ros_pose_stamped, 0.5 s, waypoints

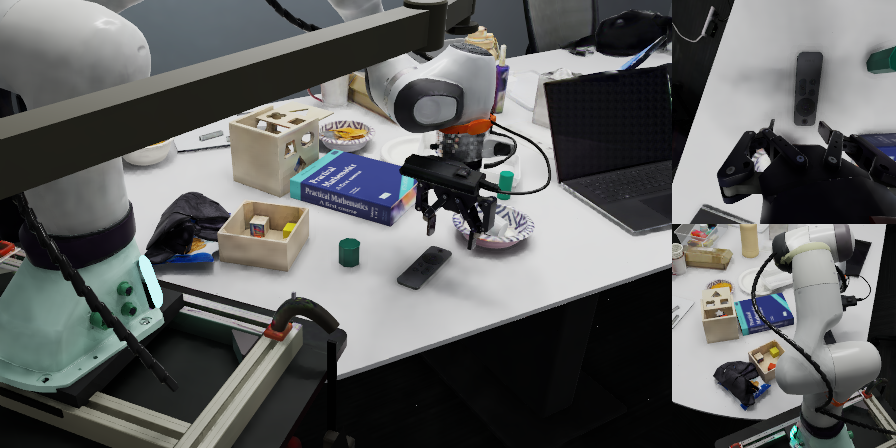R 498 -341 43, -4 0 -100, 24 97 -1, 79. Camera -514 -541 666, 80 33 -50, 39 -92 0
pose: {position: {x: 0.4978, y: -0.3406, z: 0.0432}, orientation: {x: -0.119, y: -0.993, z: 0.003, w: 0.019}}
gripper: {position: 0.0786}

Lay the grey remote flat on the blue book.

pose: {position: {x: 0.4490, y: -0.3083, z: 0.0453}, orientation: {x: -0.106, y: -0.994, z: 0.000, w: 0.006}}
gripper: {position: 0.0785}
